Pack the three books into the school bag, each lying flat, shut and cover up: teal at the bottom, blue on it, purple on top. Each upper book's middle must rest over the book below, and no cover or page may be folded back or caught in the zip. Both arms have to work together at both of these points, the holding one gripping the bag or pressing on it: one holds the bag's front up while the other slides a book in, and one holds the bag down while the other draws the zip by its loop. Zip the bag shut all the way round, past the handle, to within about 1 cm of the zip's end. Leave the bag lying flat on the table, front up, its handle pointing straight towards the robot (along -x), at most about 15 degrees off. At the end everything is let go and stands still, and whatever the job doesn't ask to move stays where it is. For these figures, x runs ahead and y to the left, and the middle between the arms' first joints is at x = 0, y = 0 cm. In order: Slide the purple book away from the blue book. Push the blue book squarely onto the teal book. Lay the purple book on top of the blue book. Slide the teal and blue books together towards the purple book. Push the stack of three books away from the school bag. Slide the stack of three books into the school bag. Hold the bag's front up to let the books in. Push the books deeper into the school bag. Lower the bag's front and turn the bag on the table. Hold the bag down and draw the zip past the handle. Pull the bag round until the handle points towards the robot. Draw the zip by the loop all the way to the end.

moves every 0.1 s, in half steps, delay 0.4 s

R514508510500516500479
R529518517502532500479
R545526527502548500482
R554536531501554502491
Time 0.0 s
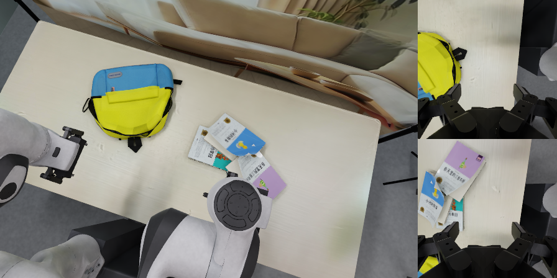C577 R513673250500600503472502404085e481590134 L409674278500600500470500405085e373591166

R555542536500558502500
R553544537499558504500
R550542541499558504500
R549540543501558504500
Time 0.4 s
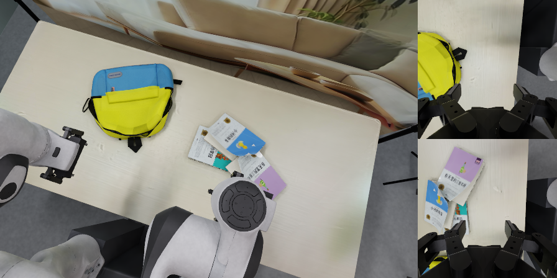C577 R516673252501600505459504409064e480590136 L409674278500600500470500405085e373591166

R551538543501558502500
R551540543500560502500
R551540543500560502500
R549540545499558504500
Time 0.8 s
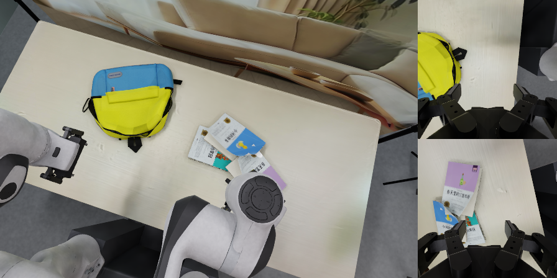C577 R524678256501600506435505424064e480587143 L409674278500600500470500405085e373591166

R551540545501558504500
R551540545501558504500
R553540544501560504500
R551542543501560504500
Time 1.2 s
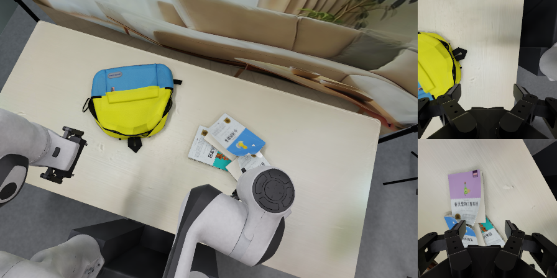C577 R531683260502600507416506446064e481584152 L409674278500600500470500405085e373591166

R551542545501558504500
R551542545501558504500
R553542546501558504500
R553542544501558502500
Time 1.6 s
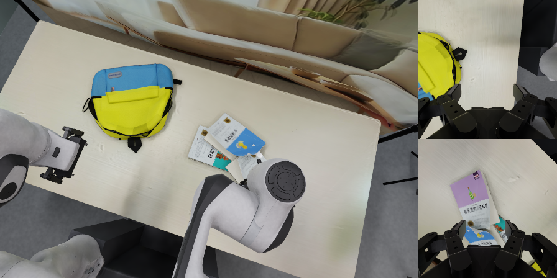C577 R539687264503600507404505472064e484583161 L409674278500600500470500405085e373591166

R555542544501558502500
R555544544501558502500
R558544543500558502500
R558544543500558502500
